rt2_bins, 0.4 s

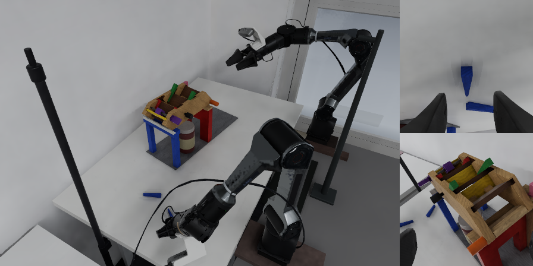R 337 -116 319, 57 75 -34, 70 -66 -28, 88. L 261 406 57, 51 -34 -79, 56 83 0, 35. Camera -27 787 775, 38 -68 -63, -87 -49 0

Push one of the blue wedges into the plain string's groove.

0 128 128 128 128 128 128 0 136 123 114 128 128 128 156
